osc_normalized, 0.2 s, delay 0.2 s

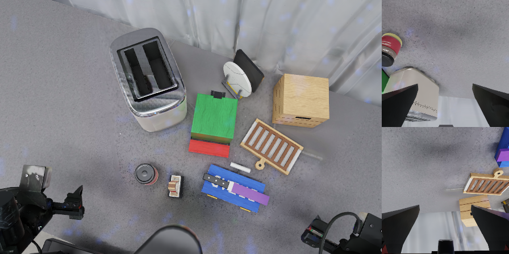R 261 -332 185, 55 -11 -83, 20 98 1, 83. L 177 297 189, 55 10 -83, -18 98 0, 83. Camera 245 5 797, 25 7 -97, 27 -96 0

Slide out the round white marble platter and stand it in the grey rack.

[-0.001, -0.002, 0.000, 0.000, 0.000, 0.000, -1.00, 0.000, 0.000, 0.000, 0.000, 0.000, 0.000, -1.00]
